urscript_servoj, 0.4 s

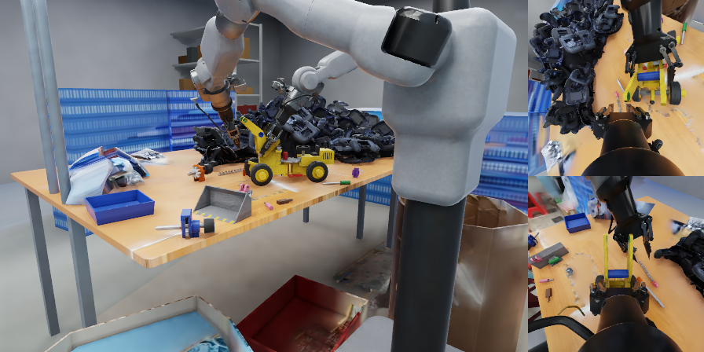R joints 54 60 -100 95 106 -29 -3, 568 13 104, 33 46 -82, 83 -56 2, 73. L joints 129 70 -73 -64 -54 -17 40, 670 17 126, 23 -55 -80, -79 38 -49, 34. Camera -249 853 295, 67 -71 -23, -73 -68 0
servoj([0.9429, 1.0405, -1.7377, 1.6607, 1.8551, -0.5019, -0.0583]) # right
rq_move(43) # right
servoj([2.2481, 1.2197, -1.2807, -1.1130, -0.9459, -0.3049, 0.7008]) # left
rq_move(157) # left

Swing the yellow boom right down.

servoj([1.0623, 1.0154, -1.8112, 1.7180, 1.8958, -0.4908, -0.0949]) # right
rq_move(40) # right
servoj([2.1507, 1.1398, -1.2162, -1.3380, -0.8917, -0.1188, 0.5525]) # left
rq_move(156) # left
